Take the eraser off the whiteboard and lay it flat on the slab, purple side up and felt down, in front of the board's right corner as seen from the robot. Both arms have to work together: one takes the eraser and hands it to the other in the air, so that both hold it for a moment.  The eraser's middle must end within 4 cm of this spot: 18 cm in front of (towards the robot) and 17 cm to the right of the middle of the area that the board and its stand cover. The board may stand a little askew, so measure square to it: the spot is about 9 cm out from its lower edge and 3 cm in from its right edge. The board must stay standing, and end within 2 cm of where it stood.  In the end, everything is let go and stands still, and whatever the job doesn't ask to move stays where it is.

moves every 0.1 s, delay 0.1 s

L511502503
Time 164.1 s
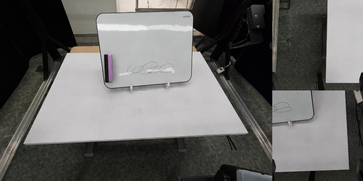C553 R569544316499588547600499503098 L393543306497588547600501505098

L522504507500500501500
L542508513501499502500
L552511516502496503500
L560512520503494503500
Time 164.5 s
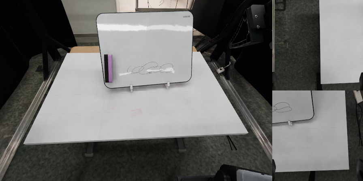C553 R569544316499588547600499503098 L403544308499589547600501500098

L561511523504490503500
L560513528504488504500
L561516531504487504500
L560513533505487504500
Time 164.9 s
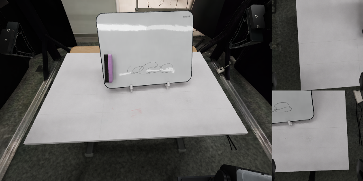C553 R569544316499588547600499503098 L428550313498589546600505497098

L561510533507488503500
L560512534508489503500
L560516534507490503500
L556519534506491503500
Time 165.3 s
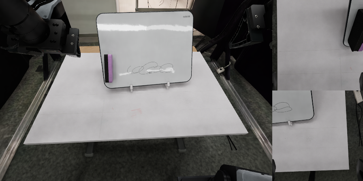C553 R569544316499588547600499503098 L451556322493588548600508501098

L553521535506492503500
L544520530505493503500
L536519526504494504500
L524515520504495504500
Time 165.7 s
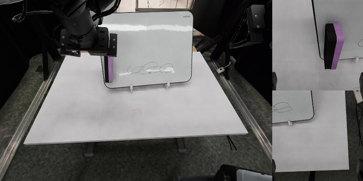C553 R569544316499588547600499503098 L471564332490586550599509505098

L515511514503495504500
L503507506501496504500
L498502503501497504500
L494502500500497504500
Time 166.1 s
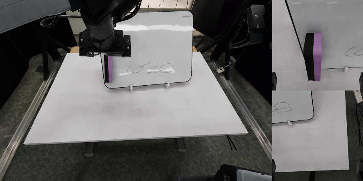C553 R569544316499588547600499503098 L478567336489585552599509507098

L494502500500498504500
L494503500500498504500
L494503500500498504500
L495503500500499504500
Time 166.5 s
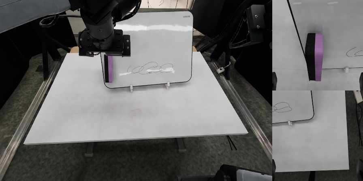C553 R569544316499588547600499503098 L478567336488584552599509508098

L497503500500499503500
L499502500
hold
hold
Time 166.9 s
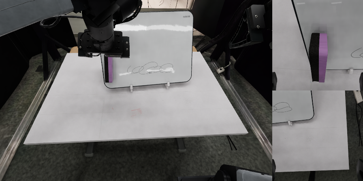C553 R569544316499588547600499503098 L477568337484584552599513509098

hold
hold
L499508505499502498495
L498517510498503497495
L498526514498504496490
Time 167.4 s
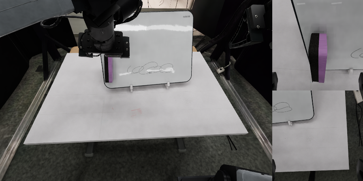C553 R569544316499588547600499503098 L477569337484584552599513509095

L498527517498504495490
L500521518500504494490
L503516517501504494491
L505514514501504495490
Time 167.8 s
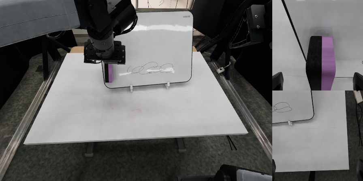C553 R569544316499588547600499503098 L475579341485585550599513508081

L504514512501503496493
L503511509500503496490
L501510506499502497490
L501508504498502498490
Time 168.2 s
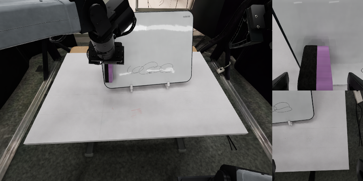C553 R569544316499588547600499503098 L476581344487585552599511507068

L501507502498502498490
L501507502498502498490
L501506502498502498490
L500506501498502499490
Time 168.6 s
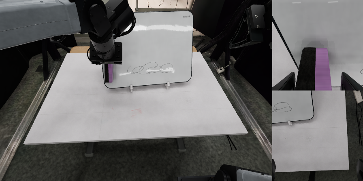C553 R569544316499588547600499503098 L476582344489585552599509506053

L500505500499501500490
L500504499499501500490
L501502499500501500490
L501500500500500500490
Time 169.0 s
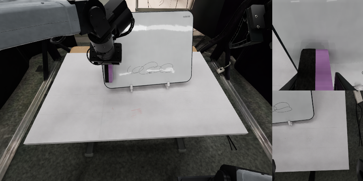C553 R569544316499588547600499503098 L476583344490586551599509505038

L500499500500500500490
L500498500500500500490
L500498500500500500490
L500498500500500500490
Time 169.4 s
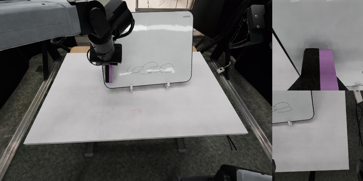C553 R569544316499588547600499503098 L476583344490586550599509505027

L500498500500500500495
L500498500500500500495
L500498500500500500495
L500498500500500500505
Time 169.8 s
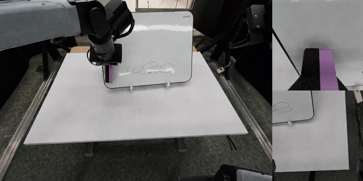C553 R569544316499588547600499503098 L476583344490586550599509505027

L500498500
hold
L500498500
hold
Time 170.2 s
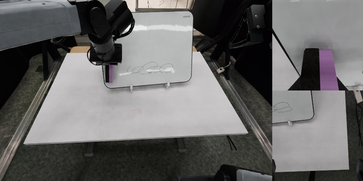C553 R569544316499588547600499503098 L476583344490586550599509505027

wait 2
R492504501501497504500 L501492494499500497500
R483508501502494509500 L502484488498501494500
R467516502504489517500 L511475480497503488500
R454517503507485524500 L518465474496504483500
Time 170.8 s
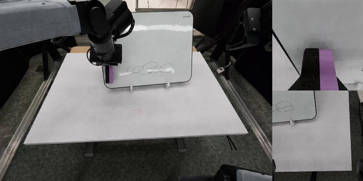C553 R567547317495589546600503505098 L476584343491587548600508503027

R443517504510481529493 L533459473495506476500
R437515507512479533493 L546462474493507471500
R433514509513478535492 L559467476491508468500
R431512510514477536500 L566471475489509466500
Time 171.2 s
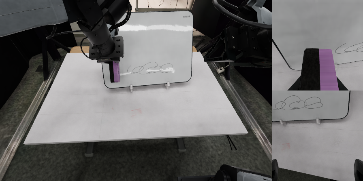C553 R553557316466582546594528519091 L484575338511590542599488498027

R432508510515478536495 L563474478489508467500
R435505509515478536500 L560481481489508470500
R442499508515481533500 L550487485491506476500
R450495508514483530500 L542491489493505480500
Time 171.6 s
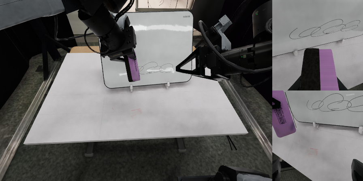C553 R534567317434563541575554539086 L498567332539586532592461494027

R461490507513486524500 L530494492496503486500
R469489506510489519500 L521494497498502490500
R480488504507492513500 L514496499500501493500
R487490502505495509500 L511498499500501495500
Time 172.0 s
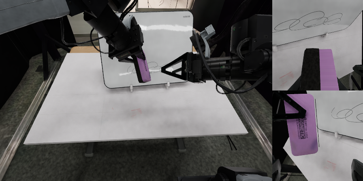C553 R523568319418544538558563551086 L505566330549583527587451493027

R492491500503496506500 L510498500500501496500
R494495498501497505500 L509499499500501496500
R494496496500497504500 L508500499500501497500
R495498496500497503500 L506501500
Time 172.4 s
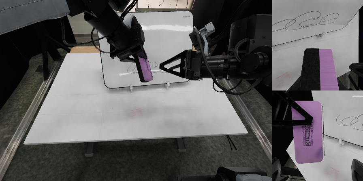C553 R522566320416539539555563555086 L506565330551582527585448493027

R496499496499497502500 L503502499
R497499497 L500504500
R498500498 L499504500
L499504500
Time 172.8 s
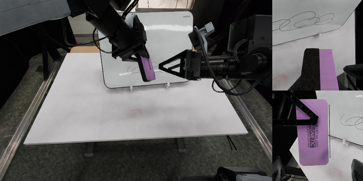C553 R520565319415537537552565556086 L508565330553580527584447493027

L499503500
hold
hold
hold
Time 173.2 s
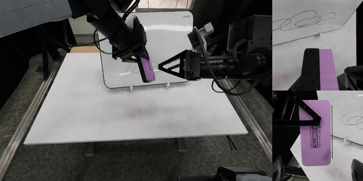C553 R520565319414537536551565556086 L508566330553581526585447493027

hold
hold
hold
hold
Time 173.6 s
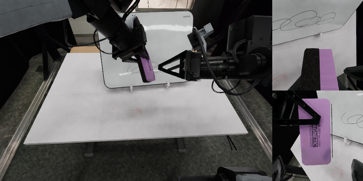C553 R520565319414537536551566555086 L508566330553581526585447493027

R493501505
R485503508502500500500
R478505512
R477508516503502500500
R480510517502503499495
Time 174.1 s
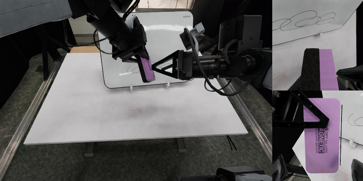C553 R514566319413536532548566558086 L508566330553581526585447493027

R483509517502504499495
R487507516502505499500
R489506514502505500500
R495505511502505500495
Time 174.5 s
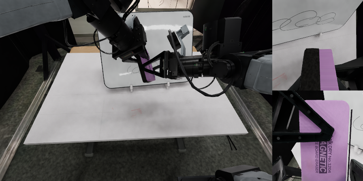C553 R507568322412536531548566558081 L508566330553581526585447493027

R499504509502505500495
R502502507502505499490
R502502506502504499490
R502503504501503499490
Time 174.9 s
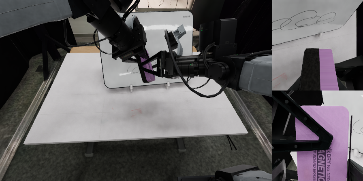C553 R506569324413536533549565558071 L507566330553581526585447493027

R502503504501503499490
R502503503501502499490
R502502502501502500490
R501500501500501500490
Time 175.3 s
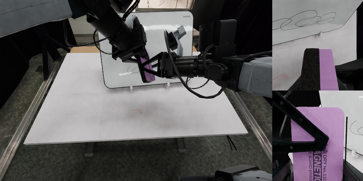C553 R507570325414536535551565557057 L507566330553581526585447493027

R500499500500500500490
R500498500500499500490
R500498500500499500495
R500498500500500500495
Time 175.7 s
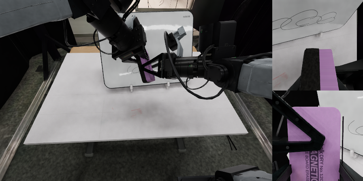C553 R507570325414537536551564557050 L507566330552581526585447493027

R500498500500499500495
R500498500500499500505
R500498500
R500498500
R500498500
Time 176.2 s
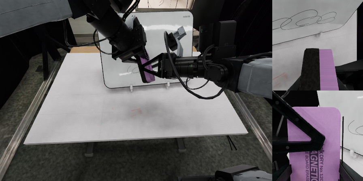C553 R507570325414537536551564557050 L507566330552581526585447493027

R500498500
R499498500
R499498500
R499498500
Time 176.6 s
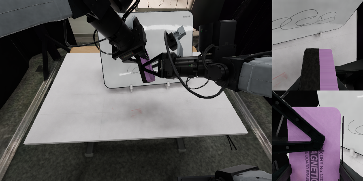C553 R507570325414537536552564557050 L507566330553581526585447493027

hold
R499498500
R499498500
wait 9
L500499500501500500535
L500499500501500500535
L499500500500499500521
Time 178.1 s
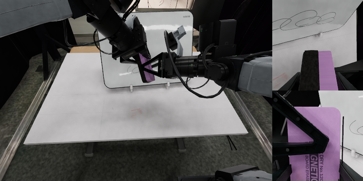C553 R506569325413536535550565557050 L508566330553581526585447492051

R502503501
R502504501 L499499498
R502504501 L499498499
R502504501 L493489496499499500506
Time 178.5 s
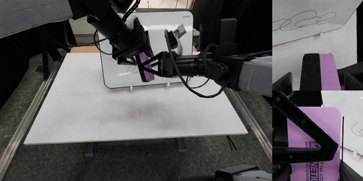C553 R506569324413535534549565558050 L508566330553581526585447492061

R502504501 L487480493499499500506
R511508505499502496500 L478469490499499500512
R520513507499502494500 L471455486501499500509
R537522509499501486500 L459446486503498502516
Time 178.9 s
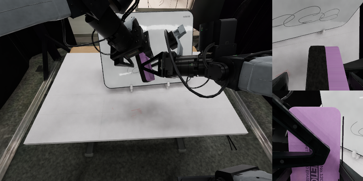C553 R507569325414536535550564558050 L505565328551583524586449493073

R550529509499501480500 L449444486505497504511
R554535499498499473500 L444456486505497509514
R554540487496497468500 L442469486504496512509
R553544479494496465500 L451481489503497513509
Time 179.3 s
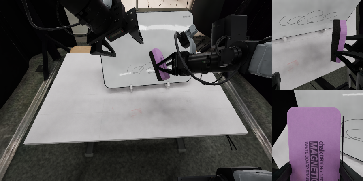C553 R522575330424551540564553555050 L493551324548583529587452493092

R554544476494496464500 L459488491502497512500
R554543476493497464500 L472492494501498508500
R554541477493497464500 L481492496501499505500
R553537480494497465500 L487490497
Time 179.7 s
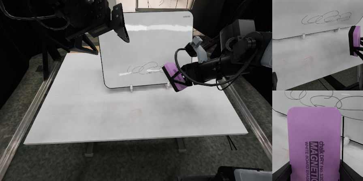C553 R538587326445574538578531554050 L484549322539587531592461495098

R554535481495498466500 L490489498
R552535482495498468500 L491488498
R550536480494499470500 L492488499
R539540481494499476500 L493489499
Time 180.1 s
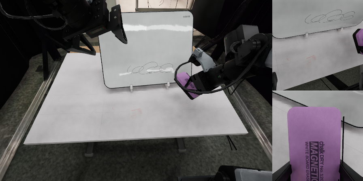C553 R553596324471589536584506554050 L482549322537588531593463495098

R530541486495499482500 L495492499
R519538490497498488500 L498497499
R512535493497498493500
R507528495498499496500 L501503500
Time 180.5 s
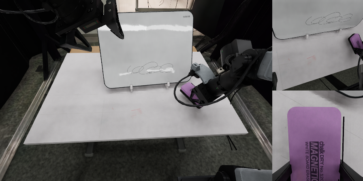C553 R561606320486593533584494554050 L481546322537587533592462495098

R505523496 L501503501
R503516495 L501503501
R503512493 L501503501
R502509492 L501503501
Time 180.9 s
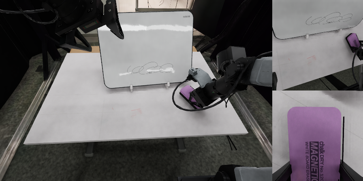C553 R562611321488593534584491554050 L481546322537587533592462495098

R502509490496499499500 L501503501
R502510489496499499500 L501502501
R501510488496499500500 L501502500
R501509489496500500500 L501502501
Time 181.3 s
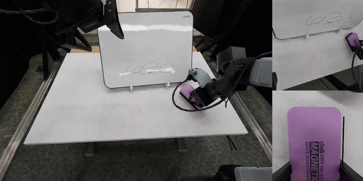C553 R562611321488593534583490554050 L481546322537587533592462495098

R501505493 L501502500
R500502497 L501502501
R500501497 L501502501
R500501498 L501502500
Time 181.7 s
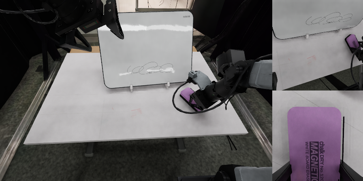C553 R562613320489594532583491555050 L481546322537587533592462495098

R500501498 L501502500
L501502501
L501502500
L501502500
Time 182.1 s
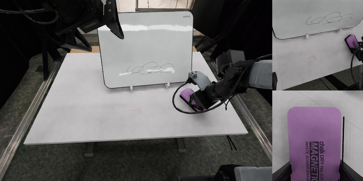C553 R562613319489594531583492555050 L481546322537587533592462495098

L501502501
L501502500
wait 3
R500501500
R500503500
R500504500
R500505501
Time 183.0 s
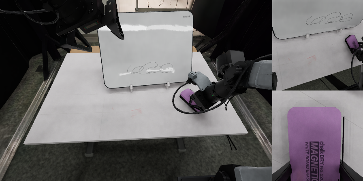C553 R562614319488594531583492555050 L481546322537587533593462495098

R500505501
R500500500
R500500500
hold
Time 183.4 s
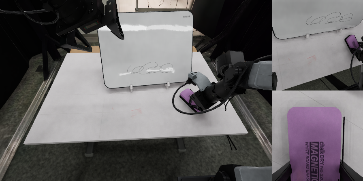C553 R562614319488594532583492555050 L481546322537587533593462495098

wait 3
R500500500500500500522
R500500500500500500522
R500500500500500500514
hold
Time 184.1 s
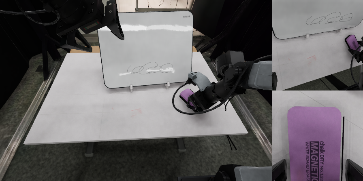C553 R562614319489594532583492555071 L481546322537587533593462495098

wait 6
R500490500500500500508
R500481500500500500508
R501465499501500500515
R502449502503500500511
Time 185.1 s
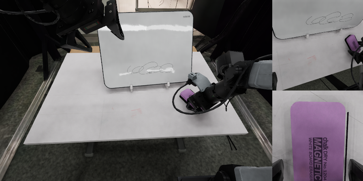C553 R562613317488595529583494555081 L481546322537587533593462495098

R503443501504500500512
R502447497502500500507
R501461492499499500506
R499470490
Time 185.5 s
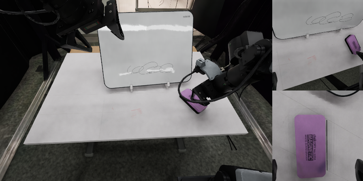C553 R564598319489594533584491554095 L481546322537587533593462495098

R499480492
R500485496
R500488500
R501488503504499500500
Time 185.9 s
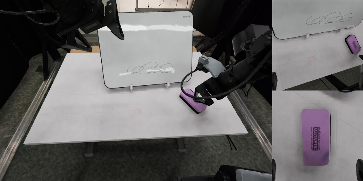C553 R563595316489595528584494554097 L481546322537587533593462495098

R500487505505499500500
R500487505505499500500
R500488505504499500500
R499492504503499500500
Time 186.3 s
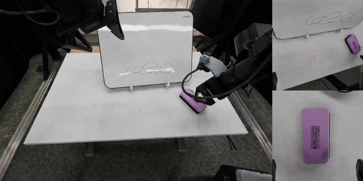C553 R564593316489595530583493555097 L481546322537587533593462495098

R499497502
hold
hold
hold
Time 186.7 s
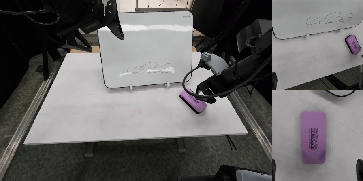C553 R564592317489594531583491555097 L481546322537587533593462495098

hold
hold
hold
hold
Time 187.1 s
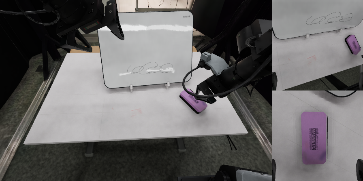C553 R564592317489594531583492555097 L481546322537587533593462495098

hold
hold
hold
hold
